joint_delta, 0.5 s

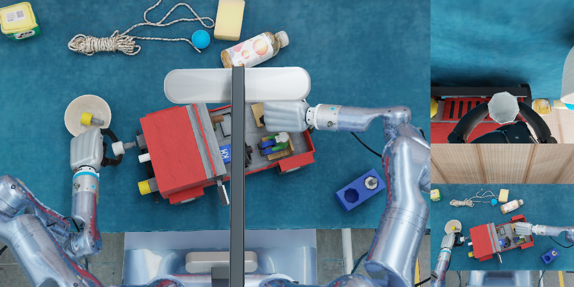R joints 65 -84 -13 -46 -128 63 -5, 447 -144 97, 16 -12 -98, -14 98 -15, 28, tips -31 99 111, -51 120 134, -53 87 95, -55 85 65, -70 83 53. L joints -46 -89 12 -103 28 88 2, 358 255 64, 23 -73 -64, 96 30 0, 30, tips 21 99 116, 44 120 138, 38 76 82, 48 75 63, 62 70 51. Camera 49 14 1346, 25 0 -97, 0 -100 0

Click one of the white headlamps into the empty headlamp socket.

R499468492538484495473499t500500499i500500500 L500500500500500500500470t500500501i500500500r500500500l500500500
